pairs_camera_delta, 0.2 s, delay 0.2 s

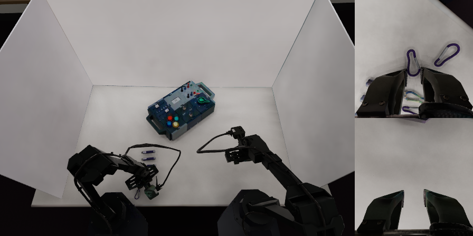R 275 188 958, 3 51 86, -98 18 -8, 30. L -161 317 1056, -3 54 84, -84 44 -31, 21. Camera 1078, -2 -51 -86

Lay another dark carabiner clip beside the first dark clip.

R: position x=+0 y=+0 z=+0 rotation rx=+0.0 ry=+0.1 rz=+0.0 grip=+1 | L: position x=-7 y=-20 z=-9 rotation rx=-0.2 ry=-2.5 rz=-5.2 grip=-5
